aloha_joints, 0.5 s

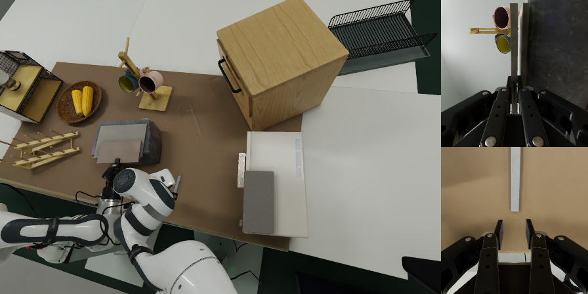R joints 74 -47 -49 -162 -36 121 59, 283 -218 66, -1 3 -100, -2 -100 -3, 34. L joints -59 10 -19 -142 95 90 -61, 377 20 132, 98 19 1, 1 0 -100, 9. Camera 255 -583 921, 30 20 -93, 20 -97 -15
[-1.027, 0.170, -0.333, -2.473, 1.666, 1.571, -1.060, 0.10, 1.289, -0.821, -0.850, -2.820, -0.636, 2.107, 1.031, 0.39]

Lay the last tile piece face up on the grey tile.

[-1.026, 0.167, -0.333, -2.477, 1.665, 1.573, -1.057, 0.00, 1.329, -0.673, -0.930, -2.842, -0.685, 2.262, 1.062, 0.39]
